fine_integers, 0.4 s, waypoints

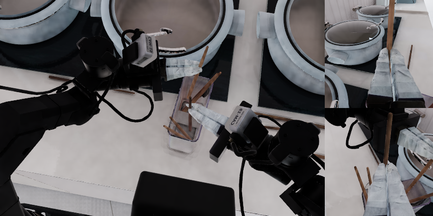R 262 -3 284, 41 91 -12, 91 -40 7, 4. L 349 10 280, 27 -96 3, -96 -27 0, 5. Camera 58 16 884, 31 6 -95, 19 -98 0
26241,-311,28405,-15940,-11079,-14822,389,34924,1014,27986,13819,-10437,14309,499

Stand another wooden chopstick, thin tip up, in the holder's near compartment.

26167,608,21449,-16450,-11693,-14571,0,35227,102,20833,14430,-10905,13886,0
